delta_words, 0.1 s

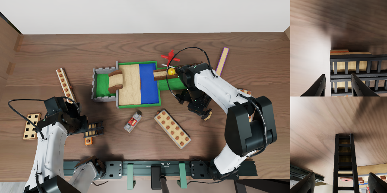R 251 715 197, 41 88 -26, 52 1 85, 56. L -298 728 126, -3 99 16, 98 0 19, 29. Camera 806, -2 94 34, 100 2 0

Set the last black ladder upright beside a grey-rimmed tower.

R right 4 up 2 away 1 ccw 2 tipright 1 open 1 L right 0 tipaway 0 close 1
